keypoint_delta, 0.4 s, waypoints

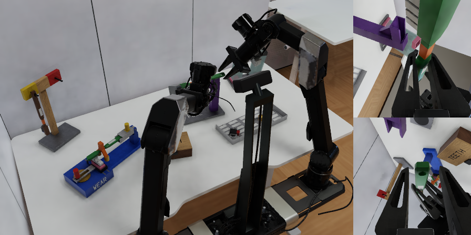R 157 691 1059, -61 79 7, 40 38 -84, 34. L 75 701 1027, 9 34 93, -16 -92 35, 15. Camera 922, -1 65 76, 100 1 0

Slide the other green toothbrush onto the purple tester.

R519475496495495506497501499 L500499500502509497499491504
